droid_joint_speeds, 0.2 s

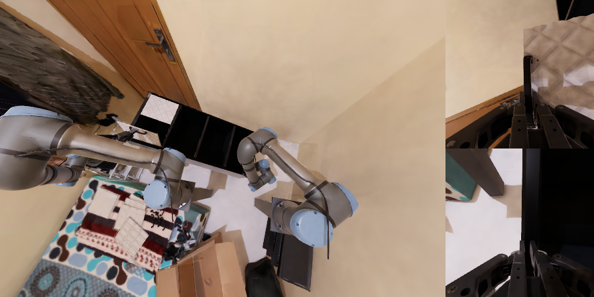R joints -47 -197 -105 44 120 -44, 253 -69 354, -21 49 -85, 97 3 -22, 11. L joints 1 -137 -94 -120 36 284, 343 727 881, 83 -56 -9, 14 36 -92, 13. Camera 71 -20 1598, 31 15 -94, 18 -98 -10

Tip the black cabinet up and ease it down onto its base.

[0.00, 0.00, 0.00, 0.00, 0.00, 0.01, 0.88, -0.05, 0.13, -0.10, 0.00, -0.02, 0.02, 1.00]
